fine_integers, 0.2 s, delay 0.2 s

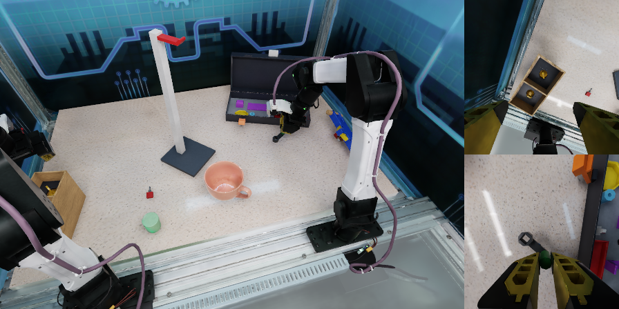R 384 -280 61, 13 33 -93, 96 -26 5, 16. L 261 435 228, 23 10 -97, 37 -93 0, 93. Camera -225 73 694, 64 -17 -75, -26 -96 0
38407,-28009,6146,-23108,-17874,-4668,1624,26078,43487,22803,-30089,-5820,-3851,9300

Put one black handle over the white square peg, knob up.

37253,-27521,4892,-22853,-17508,-4424,0,26078,43487,22803,-30088,-5809,-3875,9300
